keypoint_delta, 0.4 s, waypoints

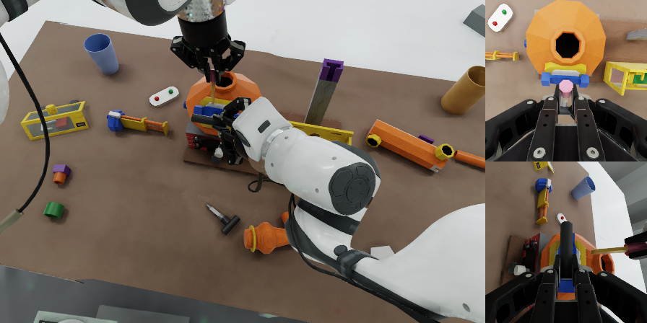R -44 537 367, -54 54 65, 14 -70 70, 17. L -54 471 435, 5 100 7, 99 -3 -15, 17. Camera 763, 1 89 46, 100 -1 0

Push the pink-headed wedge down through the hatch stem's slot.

R500500500502488512498512489 L509531511476502503510499501
